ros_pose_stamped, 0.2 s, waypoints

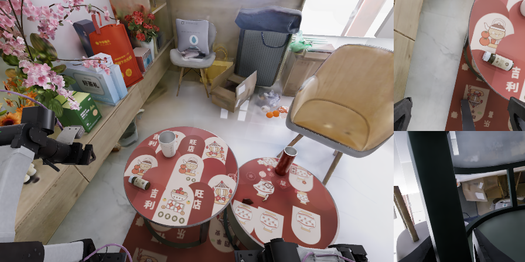R 154 -692 -306, 95 -3 -30, 7 99 12, 30. L 274 349 291, 42 -2 -91, -3 -100 1, 90. Camera -98 -53 813, 69 -2 -72, -2 -100 1
right_pose: {position: {x: 0.1544, y: -0.6919, z: -0.3059}, orientation: {x: 0.064, y: 0.804, z: 0.030, w: 0.590}}
right_gripper: {position: 0.0303}
left_pose: {position: {x: 0.2735, y: 0.3485, z: 0.2909}, orientation: {x: 0.977, y: -0.012, z: 0.214, w: 0.007}}
left_gripper: {position: 0.0896}

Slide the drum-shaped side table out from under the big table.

right_pose: {position: {x: 0.1171, y: -0.7099, z: -0.3163}, orientation: {x: 0.128, y: 0.809, z: 0.052, w: 0.571}}
right_gripper: {position: 0.0000}
left_pose: {position: {x: 0.2736, y: 0.3485, z: 0.2910}, orientation: {x: 0.977, y: -0.012, z: 0.214, w: 0.007}}
